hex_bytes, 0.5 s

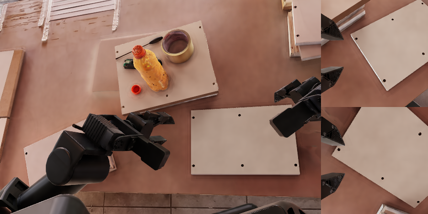R 119 819 271, -27 94 20, -51 -32 80, 53. L -212 794 227, 31 92 25, -53 38 -76, 51. Camera 902, -26 90 34, 96 28 0

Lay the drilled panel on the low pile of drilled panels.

7E16DA7F47D77BB7937F68737C48FD7D27EB8AC7FC
